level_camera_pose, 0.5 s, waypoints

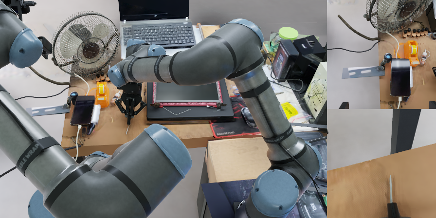R -138 1016 820, -10 73 -67, -99 0 16, 2. L -389 619 743, -1 89 46, 100 -1 6, 88. Camera 1032, 0 75 66, 100 0 0
R465754455490573433401500516002 L403655436499589546600499506088

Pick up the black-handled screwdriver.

R465754455490573433401501516025
